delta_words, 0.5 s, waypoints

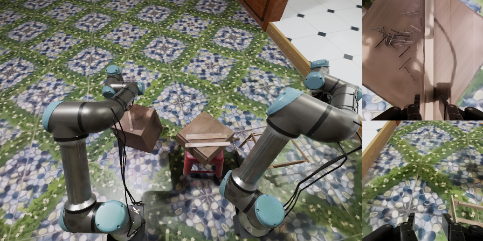R 744 876 593, 28 80 -53, -92 7 -38, 45. L -398 1024 842, 0 100 0, -96 0 -27, 32. Camera 1312, -2 82 57, 100 2 0

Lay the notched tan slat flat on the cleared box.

R right 0 close 1 L left 1 down 23 tipaway 0 open 1
